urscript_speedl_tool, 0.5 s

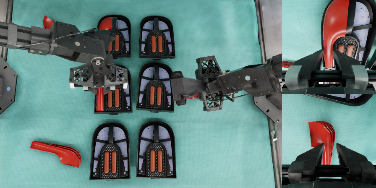R 197 750 208, -5 97 25, -15 -25 95, 26. L -113 724 181, -11 98 -17, 99 12 3, 19. Camera 791, 1 97 23, 100 -1 0

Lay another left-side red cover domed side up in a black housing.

speedl(in_tool([0.001, 0.000, 0.001, 0.00, 0.01, 0.00]), a=5) # right
rq_move(255) # right
speedl(in_tool([0.000, 0.000, 0.000, 0.00, 0.00, 0.01]), a=5) # left
rq_move(140) # left
